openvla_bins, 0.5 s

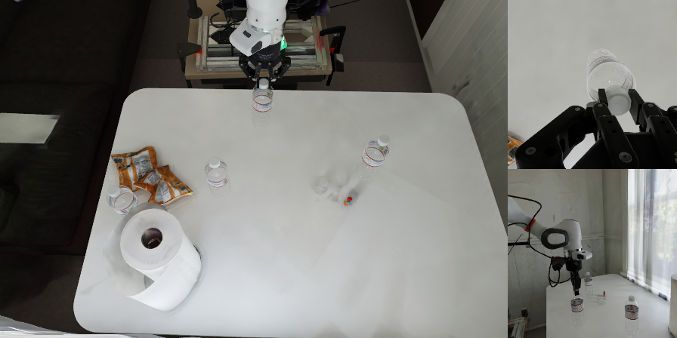R 28 -242 912, 0 45 89, 100 3 -1, 28. Camera 924, 0 -45 -89

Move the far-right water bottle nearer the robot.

118 132 153 127 128 128 0
